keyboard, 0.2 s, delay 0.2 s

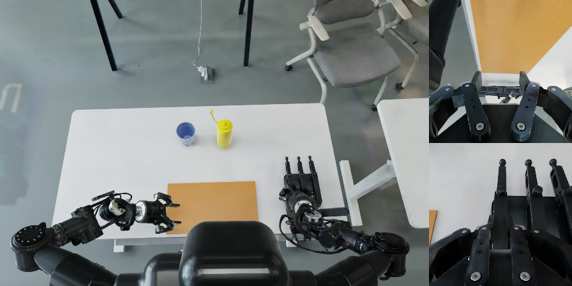R 299 1200 339, -2 74 67, 100 0 3, 20. L -144 1137 219, 66 74 9, -13 0 99, 59. Camera 1272, -1 91 41, 100 1 0

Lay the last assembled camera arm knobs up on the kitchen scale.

R> d1 r15 s12 z12
